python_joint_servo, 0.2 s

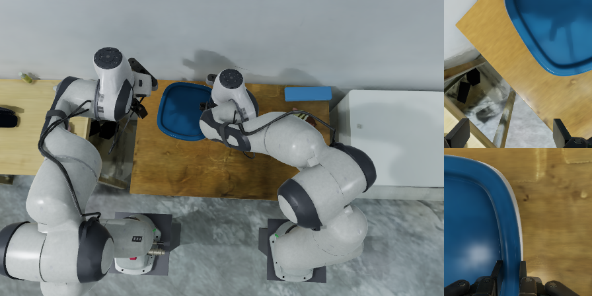R joints 13 15 20 -129 4 147 31, 463 18 121, 0 13 -99, -4 -99 -13, 21. L joints 2 -16 -4 -141 5 123 37, 438 306 256, -3 8 -100, -66 -75 -4, 88. Camera 69 -19 1358, 21 0 -98, 4 -100 0
right.servo_j([0.224, 0.255, 0.353, -2.254, 0.062, 2.560, 0.546])
right.gripper.move(0.021)
left.servo_j([0.029, -0.273, -0.063, -2.456, 0.085, 2.140, 0.638])
left.gripper.move(0.088)

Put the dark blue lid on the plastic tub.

right.servo_j([0.222, 0.304, 0.351, -2.243, 0.053, 2.600, 0.526])
right.gripper.move(0.000)
